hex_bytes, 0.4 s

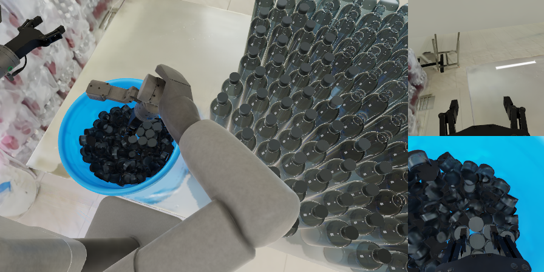R -224 700 309, -49 86 11, 21 -1 98, 36. L -442 568 556, 42 21 88, 90 0 -43, 72. Camera 799, -1 93 36, 100 1 0

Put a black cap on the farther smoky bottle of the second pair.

8147FD848800800800801800800800800800800000
